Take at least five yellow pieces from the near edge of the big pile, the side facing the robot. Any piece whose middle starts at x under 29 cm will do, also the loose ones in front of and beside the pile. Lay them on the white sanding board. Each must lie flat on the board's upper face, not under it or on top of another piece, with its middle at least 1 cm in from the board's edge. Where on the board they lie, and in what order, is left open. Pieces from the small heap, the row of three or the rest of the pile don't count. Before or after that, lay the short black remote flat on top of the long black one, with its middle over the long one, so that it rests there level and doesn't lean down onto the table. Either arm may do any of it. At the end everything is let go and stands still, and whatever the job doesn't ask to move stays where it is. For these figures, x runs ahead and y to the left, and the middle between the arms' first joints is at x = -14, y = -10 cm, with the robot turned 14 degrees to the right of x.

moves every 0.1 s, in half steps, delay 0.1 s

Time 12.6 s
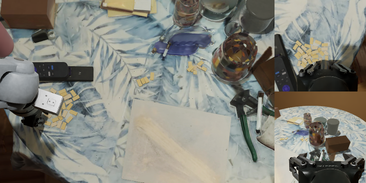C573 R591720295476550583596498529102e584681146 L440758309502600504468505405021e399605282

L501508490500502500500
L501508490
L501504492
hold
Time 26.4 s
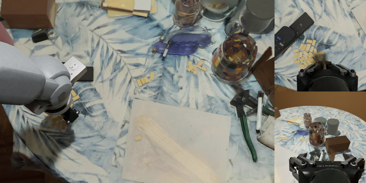C573 R591720295476550583596498529102e584681146 L456755310497600503572505430009e425596292

L566494493500526500493
L570498493500526500493
L572498494502524500493
L568500495502524500493e527514512
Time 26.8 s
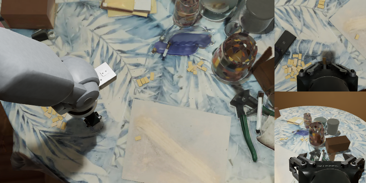C573 R591720295476550583596498529102e584681146 L470754308498600504558504419009e435596295

L572500494500528500493e525518512
L570500496500524498493
L572500498502524498493
L572502496502526500493
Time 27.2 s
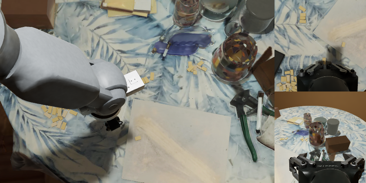C573 R591720295476550583596498529102e584681146 L483754307498600504543504410009e441599297

L570504494500526500493e531522512
L554512500500520498493e517532513
L542520501500516498493
L534520499502514500493
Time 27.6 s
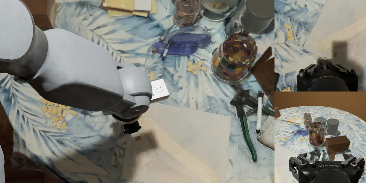C573 R591720295476550583596498529102e584681146 L495756305499600504528504404009e448603299

L530516500502512500493
L522512502502510500493e503522508
L518508503500506498493e494522506
L516506503500504498493
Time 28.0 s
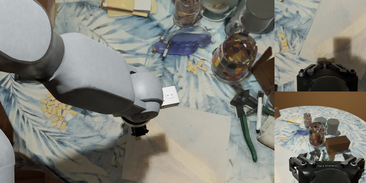C573 R591720295476550583596498529102e584681146 L500759304499600504521504402009e452607301

L514506505
L510508503
L506510502
L504510502
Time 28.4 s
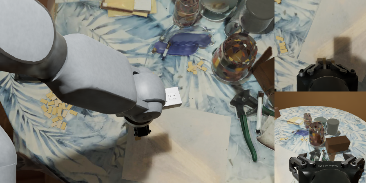C573 R591720295476550583596498529102e584681146 L502761304500600504520504402009e452609301

L504508504e492514505
L502504506e492510503
L504500504
L504500504
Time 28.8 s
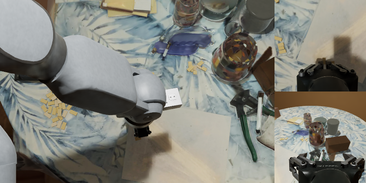C573 R591720295476550583596498529102e584681146 L502762304499600504519504402009e451611302

L504500504
L504500504
L502500504
L502500504
L502500504
L502500504
L502500504
L502500504
L502500504
L502500504
L502500504500502500514
L502500504500502500513
L502500502500500500511
L500500496
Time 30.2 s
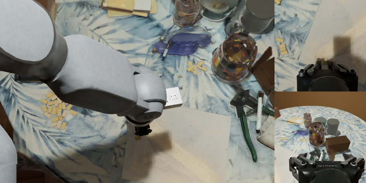C573 R591720295476550583596498529102e584681146 L502762305500600505519505402019e452611302

L500500496
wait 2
L500488496
L500476496
L471460508502516500500
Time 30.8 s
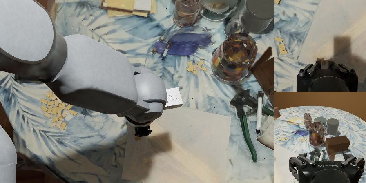C573 R591720295476550583596498529102e584681146 L502761305500600504519504402021e451609301

L437450517502532500500
L419466518500534500500
L423486516500530500500
L433496511500522502500
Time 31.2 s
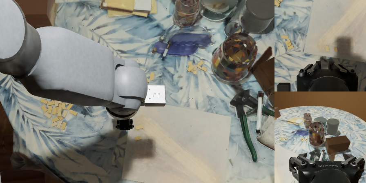C573 R591720295476550583596498529102e584681146 L492753307501600505497505400021e445600298

L435498513500522502500
L431498515500526500500
L433500517500522500500e453494490
L435500515500522500500e447500490
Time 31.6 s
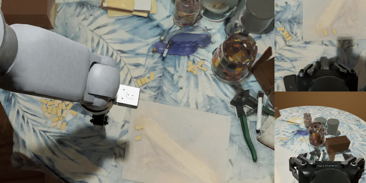C573 R591720295476550583596498529102e584681146 L479753310502600504479505402021e440596296

L433502515500526500500
L437500515500524502500
L441508515500518502500e461506493
L447516516500514500500e454516496
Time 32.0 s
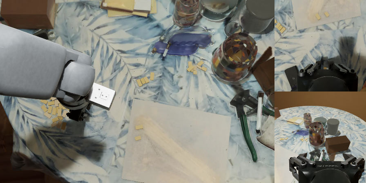C573 R591720295476550583596498529102e584681146 L467754312502600504462504408021e433596294

L455518512500510498500
L465514511500508500500
L473510510502504500500
L487514507
